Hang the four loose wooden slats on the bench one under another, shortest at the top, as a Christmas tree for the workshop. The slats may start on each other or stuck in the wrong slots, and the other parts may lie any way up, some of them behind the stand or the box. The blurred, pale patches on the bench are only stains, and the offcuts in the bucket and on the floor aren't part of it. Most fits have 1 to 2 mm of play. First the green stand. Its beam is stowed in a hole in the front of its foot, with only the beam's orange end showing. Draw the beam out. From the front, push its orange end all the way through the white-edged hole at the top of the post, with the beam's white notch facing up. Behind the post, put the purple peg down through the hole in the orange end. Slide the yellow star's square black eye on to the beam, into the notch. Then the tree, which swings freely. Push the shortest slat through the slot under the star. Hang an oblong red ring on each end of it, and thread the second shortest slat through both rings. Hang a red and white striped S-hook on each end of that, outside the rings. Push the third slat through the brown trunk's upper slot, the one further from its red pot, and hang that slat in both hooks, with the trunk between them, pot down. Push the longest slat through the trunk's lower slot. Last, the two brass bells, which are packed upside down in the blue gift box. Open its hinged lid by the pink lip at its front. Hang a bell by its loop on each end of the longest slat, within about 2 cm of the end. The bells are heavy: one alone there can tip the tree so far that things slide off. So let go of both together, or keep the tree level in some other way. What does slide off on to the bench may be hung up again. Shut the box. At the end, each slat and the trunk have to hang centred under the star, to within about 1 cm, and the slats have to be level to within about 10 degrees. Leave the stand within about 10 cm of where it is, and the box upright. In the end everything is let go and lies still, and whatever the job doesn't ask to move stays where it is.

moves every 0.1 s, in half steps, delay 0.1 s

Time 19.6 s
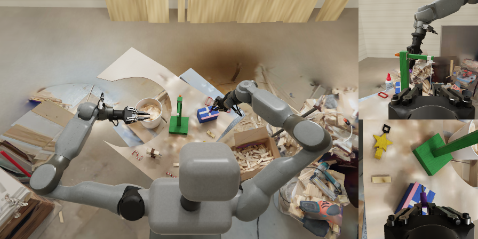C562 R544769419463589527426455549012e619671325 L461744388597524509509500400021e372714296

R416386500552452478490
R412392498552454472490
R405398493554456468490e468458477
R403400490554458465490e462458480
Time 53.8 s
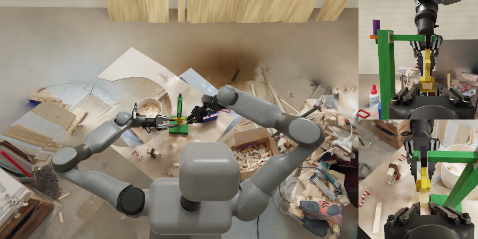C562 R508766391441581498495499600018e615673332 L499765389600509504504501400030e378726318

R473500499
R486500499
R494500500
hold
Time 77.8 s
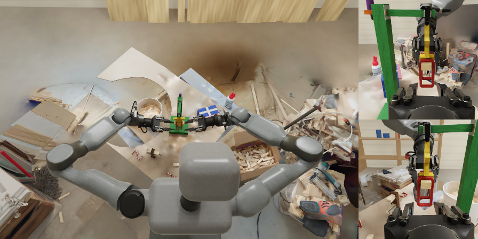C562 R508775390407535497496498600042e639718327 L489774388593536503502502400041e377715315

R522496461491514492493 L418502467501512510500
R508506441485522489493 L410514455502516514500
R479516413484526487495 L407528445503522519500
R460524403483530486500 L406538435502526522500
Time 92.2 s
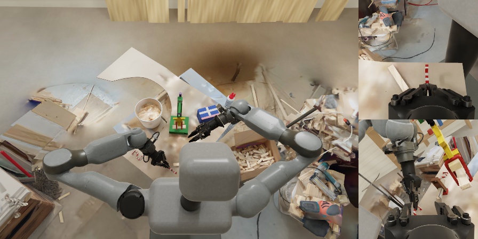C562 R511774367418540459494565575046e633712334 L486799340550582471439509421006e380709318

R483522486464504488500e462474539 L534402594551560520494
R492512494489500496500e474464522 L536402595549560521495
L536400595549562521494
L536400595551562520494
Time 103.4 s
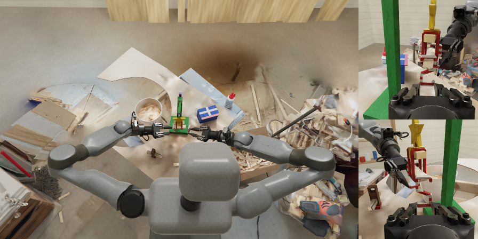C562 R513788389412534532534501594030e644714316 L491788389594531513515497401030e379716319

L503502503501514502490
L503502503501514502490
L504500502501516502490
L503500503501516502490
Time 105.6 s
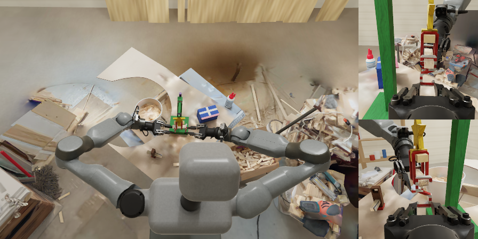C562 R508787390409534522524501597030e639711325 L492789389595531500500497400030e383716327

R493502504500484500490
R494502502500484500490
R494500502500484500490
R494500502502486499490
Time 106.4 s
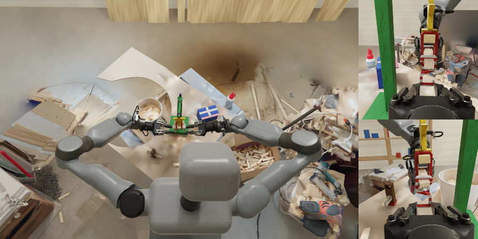C562 R507787390406535501501501600030e633710334 L492789389595531500500497400030e383716327

R495500504
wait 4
R500500500 L500502500
R500504500 L500506500
R500504500500500500514 L500506500500500500514
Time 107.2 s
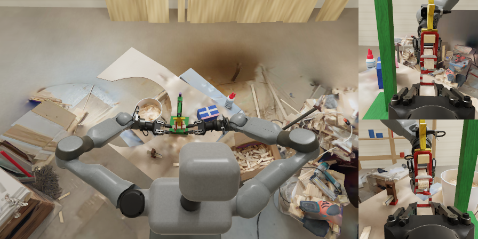C562 R506788390406534500501501600030e632710335 L492789389595531499500498400030e383716327

R500502500500500500512 L500504500500500500511
R501500502500500500510 L500502500500500500510
hold
hold
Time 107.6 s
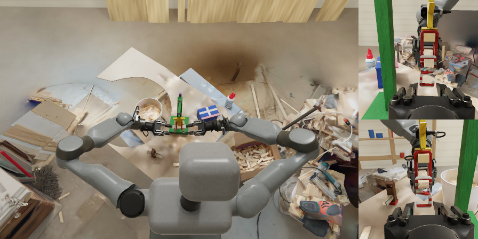C562 R506788390406534500501501600040e632710335 L492789389595531499500497400040e383716326

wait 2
R517494499 L479494500
R536488499 L459486501
R545486494497504497500 L434484493501502504500
R547490484496508493500 L422486482502506509500
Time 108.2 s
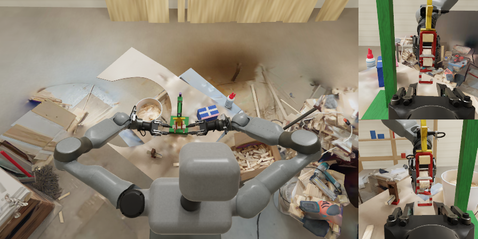C562 R511786390406535500501502600040e635710330 L485788388595532498499497400040e381716322

R528498456492514491495 L408496459506514516500
R513504437490520488495 L400504440508522522500
R481516415490520485500 L400516427508526525500
R455522412492522484500 L403524422508526528500
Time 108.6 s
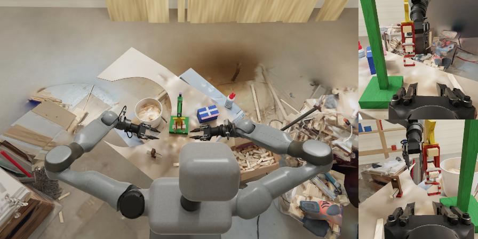C562 R514789380411545510515508599036e640709322 L465789376587546486484501401040e376714312

R427534410497516487500 L416546424506524526500
R412540417501510492500e476510552 L425564432505522522500
R402552420504506492500e452516592 L460542458502514512500
R395552424506504492500 L488512486
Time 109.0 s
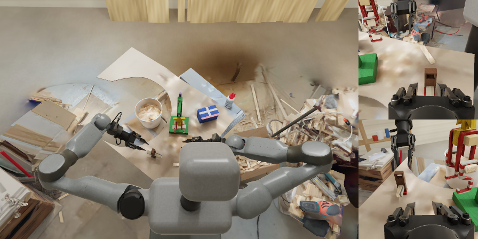C562 R499796368417551522528504596036e636711328 L450799364577560476470501405040e374715305

R391554419506502492500
R389556418505502491500
R429536437500498494500
R466514456499492498500
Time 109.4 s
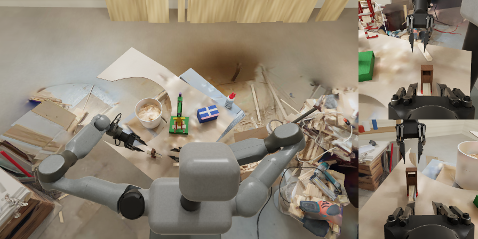C562 R481805356421555527532498595036e622716347 L450799364577560476470501405040e374715305

R496502493
Re503508497
Re505508496
hold
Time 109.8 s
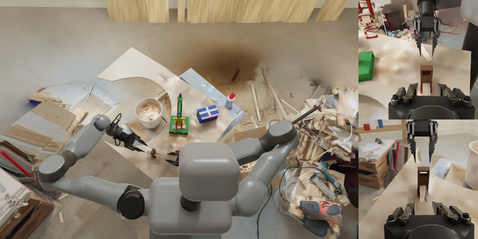C562 R480806355421555527531498595036e618719350 L450799364576560476469501405040e374715305

hold
hold
R482512507 L519510495
R465524514 L538522489
R458528515 L543528482
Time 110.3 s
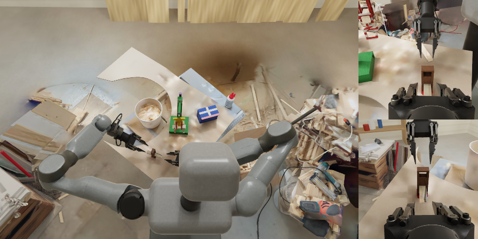C562 R478808357421555527531497595036e616720352 L454801364577560476469502405040e374715306

R461526509500496500500 L536528483
R468520509 L528524487
R472518508 L524522488
R484510503 L512514493
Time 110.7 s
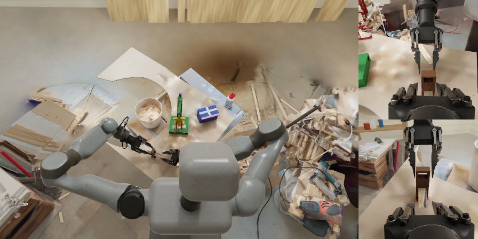C562 R471812359420555526529497596036e610723357 L460805362577560476469502405040e375715308

R494504500 L503506495
R499500498500500500464 L499504498499498498460
R497500500500500500464 L499504498499498498460
R498500501500500500475 L499504498500498500471
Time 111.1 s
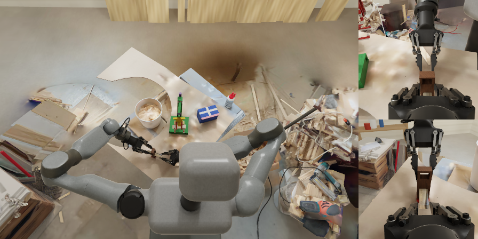C562 R471812359420555526529497596017e608724358 L460805361577559476469501405029e375715309

R500500500500500500484 L497502500498498501472
R500500500500500500484 L497502500498498501472
R500500500500500500484 L499502498500500500472
hold
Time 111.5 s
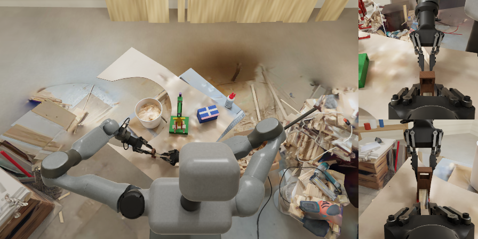C562 R470812359420555526529497596017e608724358 L461805361577559476469501405029e375716308

hold
R512500495
R522500492
R534502490
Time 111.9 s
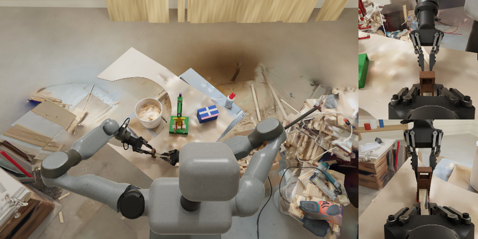C562 R472812359420554526529497596017e610724356 L460805361577559476469501405029e375716308

R538502489
R541502487
R541502487e544500468
R541502487e546502464
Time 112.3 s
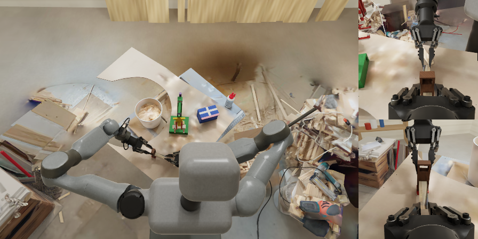C562 R479812356420554526529497596017e617723352 L460805361577559476469501405029e375716308

R542504488
R533496496501494510490
R524486504501486520490
R522490523503482526490
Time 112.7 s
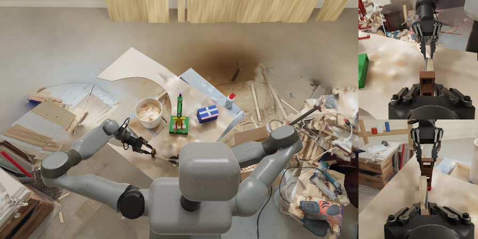C562 R484810353414548520523499597017e624723345 L460805361577559476469501405029e375716308

R519494529506478529490
R517502530506478529490
R512504527503478529490
R508508519502488514490
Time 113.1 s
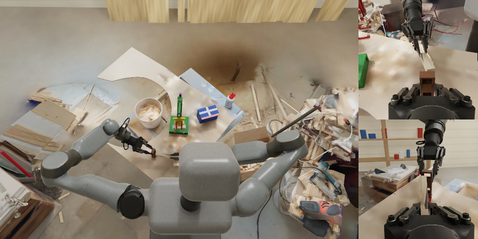C562 R485807357403526505505499600017e628726341 L460805361577559476469501405029e375716308

R505510512e502514499
Re503508495
hold
hold
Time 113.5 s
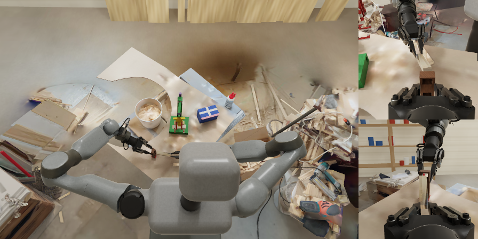C562 R486808359403525505505499600017e628728342 L460805361577559476469501405029e375716308

hold
R493498501500500503490
R487496503
R483498504
R481496505
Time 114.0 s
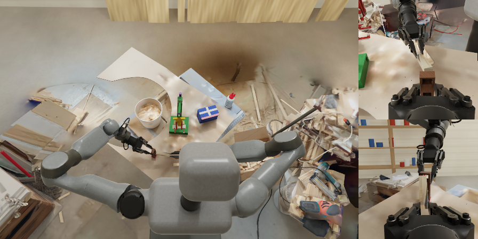C562 R484807359403524505505499600017e627729342 L460805361577559476469501405029e375716308

R490500506e500518497
R496504508e505520493
R502508512
R503510510
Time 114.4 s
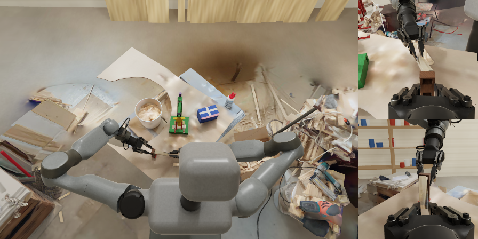C562 R483808360403524505505499600017e627730342 L460805361577559476469501405029e375716308

R500498503499508493490
R495488494498514486490
R493476488497518481490
R493476488498518478490
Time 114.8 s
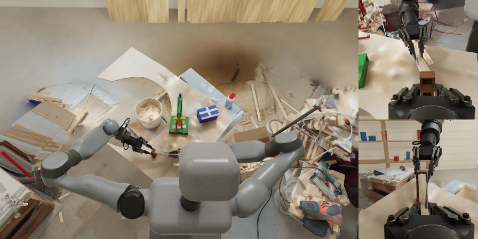C562 R482807359406533512513500599017e628728342 L460805361577559476469501405029e375716308

R491474486496518477490
R488472486495518478490
R486470486496518480490
R484472487496516480490
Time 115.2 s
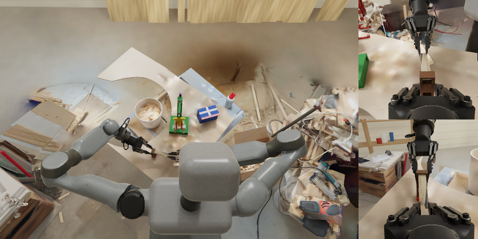C562 R481804357416549523527500596017e626724343 L460805361577559476469501405029e375716308

R485478492498508488490
R489484496
R494492500e503508497
R496492501e505508496
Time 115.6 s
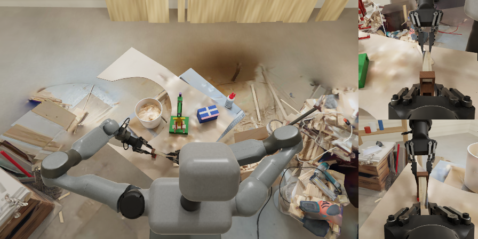C562 R480802356420555526531500595017e623722346 L460805361577559476469501405029e375716308

R496492501
R496494501
R496494501
R497496500
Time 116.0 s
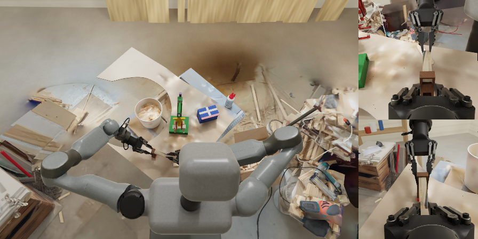C562 R480802356420554526531500595017e624723346 L460805361577559476469501405029e375716308

R497496500
hold
hold
R490500503
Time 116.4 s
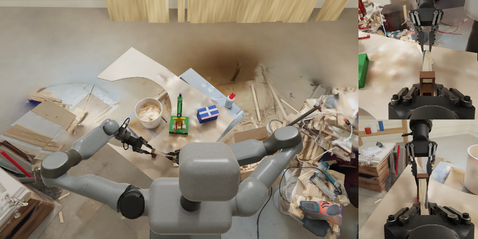C562 R480801356420554526530500595017e623723346 L460805361577559476469501405029e375716308

R478500508
R471500509
R471502509
R472504508
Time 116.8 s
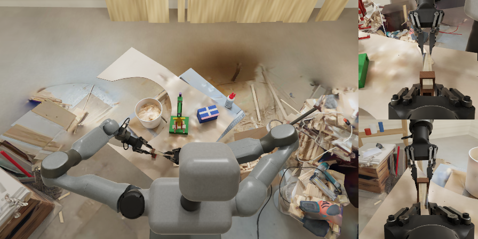C562 R475801358420553526531500595017e619723350 L460805361577559476469501405029e375716308

R475504508
R480504507
R483504504
R490504503
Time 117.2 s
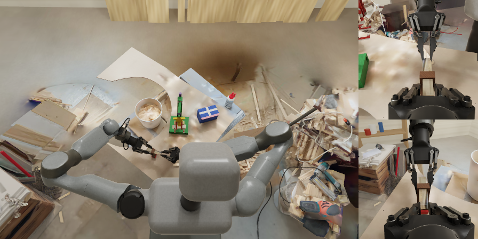C562 R471801359420553526530500595017e615724353 L460805361577559476469501405029e375716308

R497504500
hold
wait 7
L500502500500500500514
L500502500500500500512
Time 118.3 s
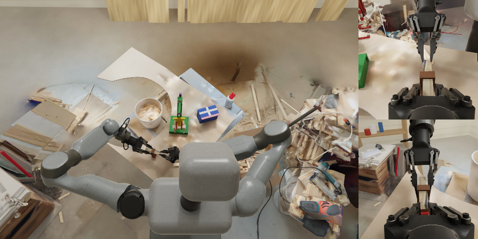C562 R470801359420553526530499595017e614724354 L460806361577559476469501405029e375716308

L500502500500500500511
hold
hold
hold
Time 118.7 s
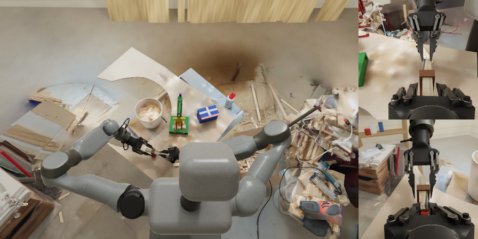C562 R470801359420554526530500595017e614724354 L460806361577559476469501405040e375716308

hold
L487486506
L472476510
L459466519
L454462520502496499500
L466460537501488492500
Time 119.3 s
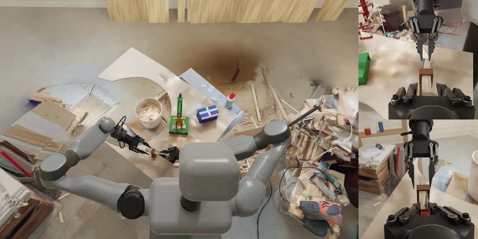C562 R470801359420554526530500595017e614724353 L453800363577559476470501405040e374716306

L479458549500482484500
R505488503501498504490 L502466568499472474500
R511476507502498509490 L521474581497462466500
R525470521504498507490 L537488591492456457500
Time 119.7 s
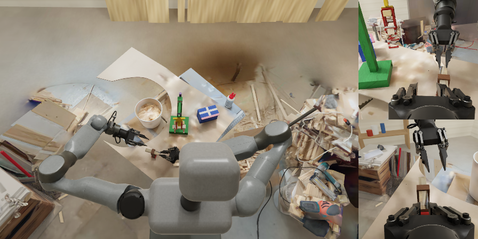C562 R471799359418551525529500596017e617723351 L454793376590543492490504401040e374717306

R536472524502494506490 L547492599490452454500
R549474537503492503490 L526504556492472475500
R560478546503494500490 L505508512498494494500
R562478552503494500490
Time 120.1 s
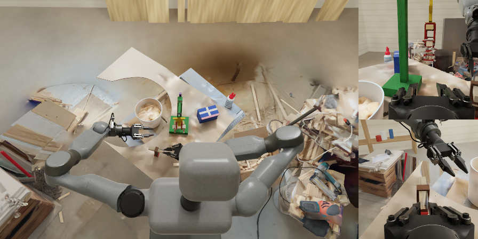C562 R478795362415549518522501598017e626719343 L460792388597524511511500401040e375720310

R562478550503494500490
R564478551503494500490
R561478548503492500490
R562478550503492500490 Le496510493
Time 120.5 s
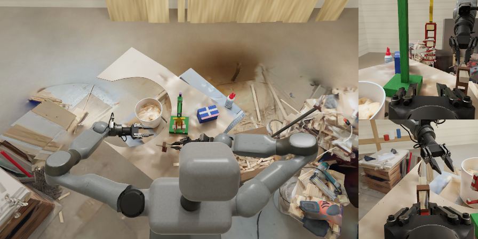C562 R490791369414549511514501599017e635715332 L460792388597524511511500401040e375721310

R562478550503492500490 Le496512493
R561478548504494499490
R561478548503494497490
R559478545502492499490
